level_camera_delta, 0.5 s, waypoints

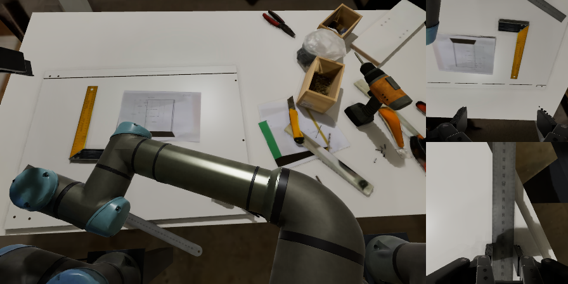R -305 728 80, 0 100 0, -40 0 -92, 29. L -335 309 249, -2 86 52, -100 2 -7, 88. Camera 757, 3 92 38, 100 -3 0

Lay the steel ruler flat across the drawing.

R500496501500501500471
